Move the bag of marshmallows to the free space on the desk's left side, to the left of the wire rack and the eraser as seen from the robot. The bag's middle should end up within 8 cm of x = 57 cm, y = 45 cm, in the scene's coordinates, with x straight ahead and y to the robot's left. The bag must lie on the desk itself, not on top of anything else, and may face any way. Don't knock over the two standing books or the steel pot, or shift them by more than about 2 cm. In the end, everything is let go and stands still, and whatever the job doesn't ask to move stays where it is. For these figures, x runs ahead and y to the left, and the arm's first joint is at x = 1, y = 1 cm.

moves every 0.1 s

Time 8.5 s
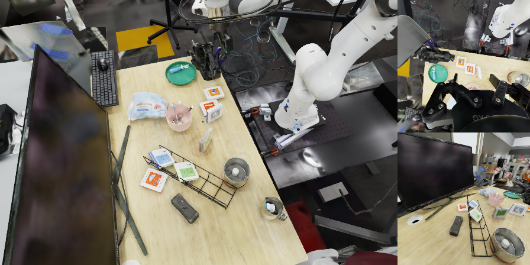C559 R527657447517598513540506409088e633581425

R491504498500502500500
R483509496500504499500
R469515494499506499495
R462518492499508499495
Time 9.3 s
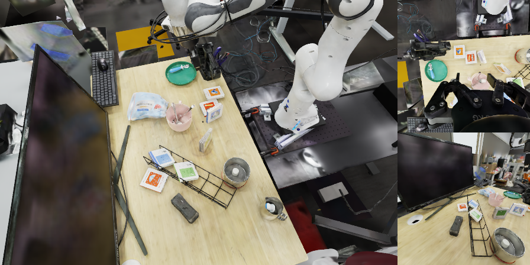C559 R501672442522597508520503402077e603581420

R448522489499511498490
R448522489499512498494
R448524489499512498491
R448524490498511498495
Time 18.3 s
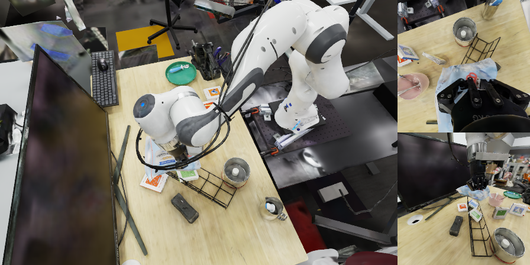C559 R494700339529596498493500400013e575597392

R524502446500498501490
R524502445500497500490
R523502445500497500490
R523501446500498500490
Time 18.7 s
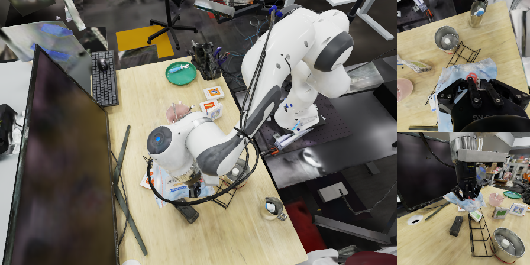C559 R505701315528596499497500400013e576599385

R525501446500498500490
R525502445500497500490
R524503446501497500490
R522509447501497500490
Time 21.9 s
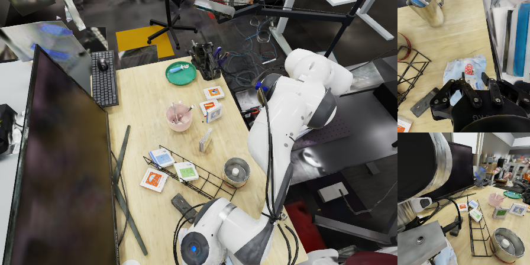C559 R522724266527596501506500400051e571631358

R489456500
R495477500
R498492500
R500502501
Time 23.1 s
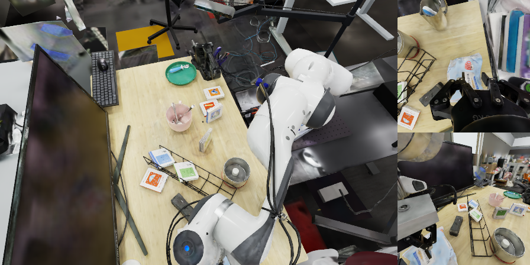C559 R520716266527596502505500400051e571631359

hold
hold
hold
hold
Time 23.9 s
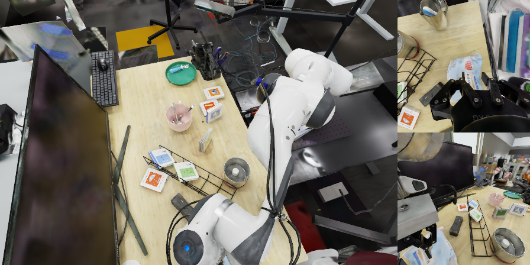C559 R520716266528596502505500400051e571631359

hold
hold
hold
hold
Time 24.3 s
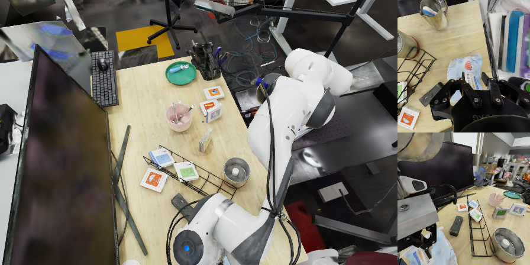C559 R520716266528596502505500400051e571631359

done
